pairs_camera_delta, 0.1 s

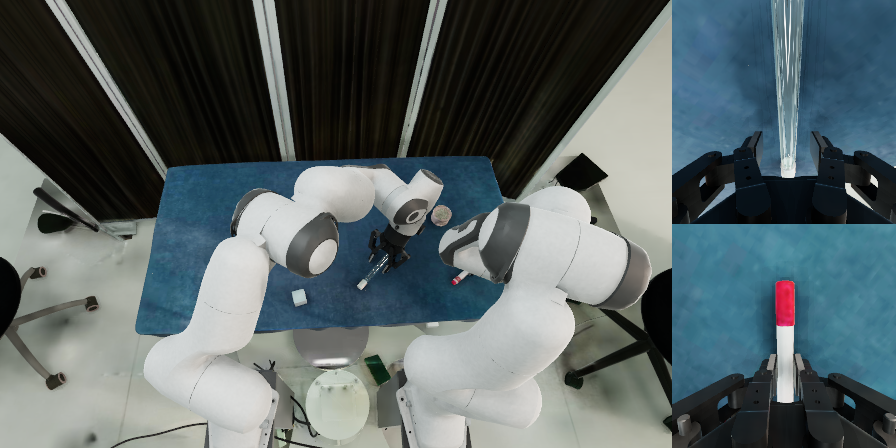R 411 136 1211, -1 47 88, 62 70 -37, 14. L 134 120 1216, -36 74 57, 74 60 -31, 43. Camera 1160, 1 -47 -88

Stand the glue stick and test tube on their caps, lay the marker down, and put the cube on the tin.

R: position x=+0 y=+0 z=-1 rotation rx=+0.0 ry=+0.1 rz=+0.0 grip=-14 | L: position x=+0 y=+2 z=+4 rotation rx=+1.1 ry=+0.6 rz=-0.8 grip=-1
